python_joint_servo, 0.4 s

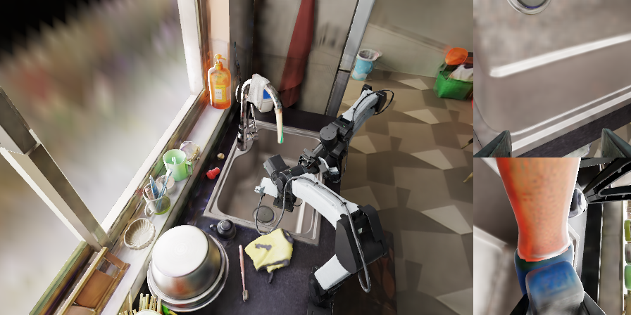R joints 61 30 15 -13 6 -72, 141 -84 136, 52 72 -46, 47 20 86, 28. L joints -46 84 65 -56 20 -43, 167 41 137, -8 -42 -91, -9 -90 42, 55. Camera 184 642 982, 19 -65 -74, -96 -28 0
right.servo_j([1.063, 0.519, 0.262, -0.219, 0.106, -1.251])
right.gripper.move(0.028)
left.servo_j([-0.807, 1.458, 1.132, -0.975, 0.352, -0.749])
left.gripper.move(0.055)

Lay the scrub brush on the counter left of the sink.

right.servo_j([1.203, 0.587, 0.233, -0.022, 0.237, -1.214])
right.gripper.move(0.000)
left.servo_j([-0.816, 1.288, 1.199, -1.156, 0.441, -0.824])
